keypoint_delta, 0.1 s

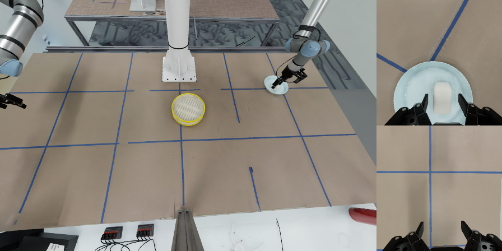R -864 626 367, -4 100 4, -100 -4 -5, 87. L 703 776 692, 0 100 0, -84 0 -54, 70. Camera 810, 4 91 41, 100 -4 0

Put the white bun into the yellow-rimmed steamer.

L501506500503500503495500498
